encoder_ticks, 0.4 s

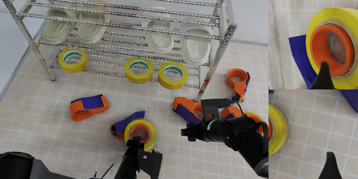R joints 26 84 -58 1 47 12, 299 -148 135, 33 18 -93, 27 -96 -9, 51. L joints -77 99 -43 75 49 -41, 233 34 64, 76 -5 -65, -65 3 -76, 60. Camera 13 2 768, 54 10 -84, 18 -98 0
2338,2999,1385,2058,2584,2180,51,1172,3170,1560,2903,2610,1582,60

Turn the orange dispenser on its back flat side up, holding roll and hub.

2580,3120,1330,1772,2563,2690,50,1232,2967,1638,2774,2539,1655,50
